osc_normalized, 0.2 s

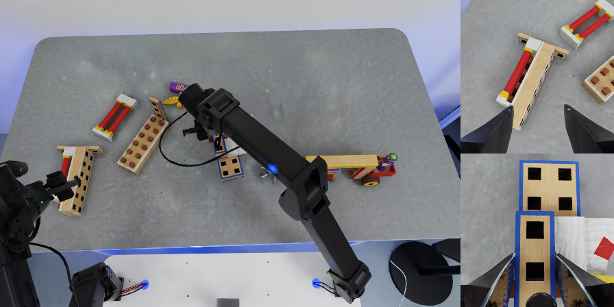R 418 30 96, 36 1 -93, 20 -98 7, 31. L 208 388 237, 60 25 -76, 39 -92 0, 44. Camera 5 -8 847, 41 0 -91, -1 -100 0

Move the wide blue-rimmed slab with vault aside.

[0.073, -0.141, 0.035, 0.005, 0.064, 0.129, 1.00, 0.000, 0.000, 0.000, 0.000, 0.000, 0.000, -0.02]
